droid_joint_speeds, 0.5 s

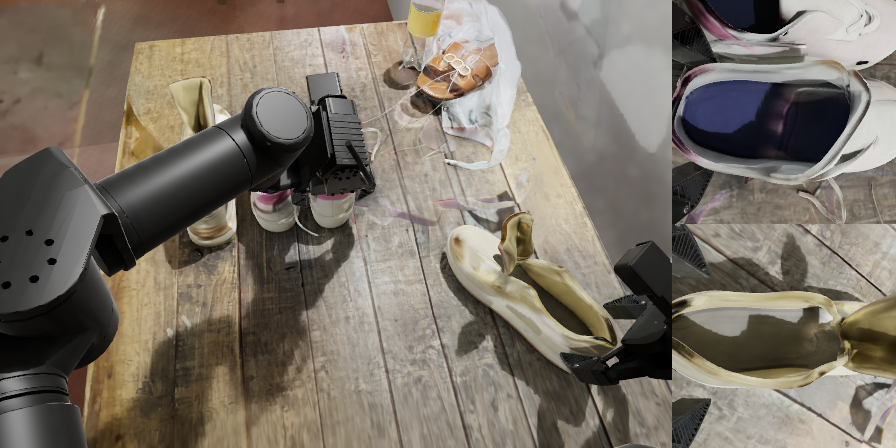R joints 85 -73 -82 -148 -103 64 -20, 264 -304 62, 30 19 -93, 54 -84 1, 101. L joints 87 163 77 -71 159 30 67, 552 24 53, 25 0 -97, 1 -100 0, 87. Camera 159 77 714, 46 -7 -89, -15 -99 0

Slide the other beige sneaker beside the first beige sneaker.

[0.02, -0.02, 0.06, 0.01, 0.08, -0.06, 0.01, 0.07, -0.08, -0.29, 0.15, -0.59, 0.14, -0.25, 0.33, 0.00]
